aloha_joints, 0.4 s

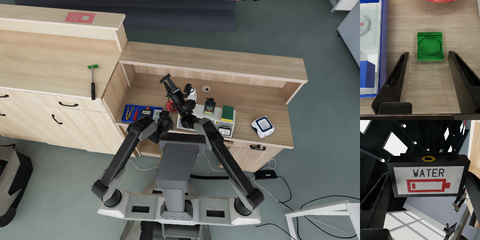R joints 40 158 -122 -74 4 83, 517 85 374, 64 53 55, 45 32 -83, 76. L joints -30 154 -71 -54 23 -10, 489 96 20, 83 -8 -55, -10 -100 0, 42. Camera -152 -27 1104, 51 3 -86, 6 -100 -1
[-0.527, 2.683, -1.239, -0.943, 0.402, -0.173, 0.40, 0.705, 2.758, -2.137, -1.295, 0.062, 1.446, 0.72]

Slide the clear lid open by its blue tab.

[-0.470, 2.433, -1.113, -0.682, 0.344, -0.216, 0.24, 0.705, 2.758, -2.137, -1.295, 0.062, 1.446, 0.33]
